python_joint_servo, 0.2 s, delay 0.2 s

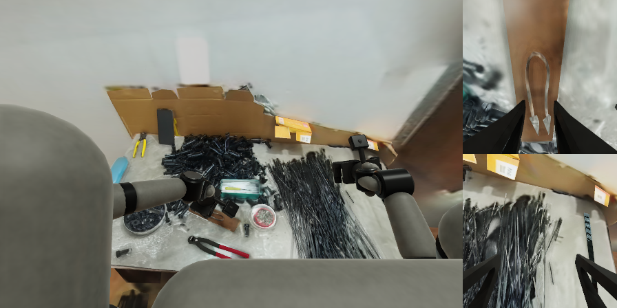R joints 19 28 14 -128 11 56 -6, 519 -345 165, 74 -13 -66, 1 -98 20, 89. L joints -32 37 -69 -89 -36 22 -57, 428 133 19, -1 0 -100, -91 42 1, 33. Torso joints 720. Base. Camera 67 62 700, 69 -1 -72, 0 -100 2
right.servo_j([0.328, 0.494, 0.251, -2.237, 0.187, 0.978, -0.106])
right.gripper.move(0.089)
left.servo_j([-0.561, 0.651, -1.206, -1.549, -0.621, 0.379, -0.996])
left.gripper.move(0.033)
torso.move(0.720)
base.move(0.000, 0.000, 0.000)

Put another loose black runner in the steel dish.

left.servo_j([-0.667, 0.720, -1.283, -1.715, -0.635, 0.327, -1.048])
left.gripper.move(0.034)
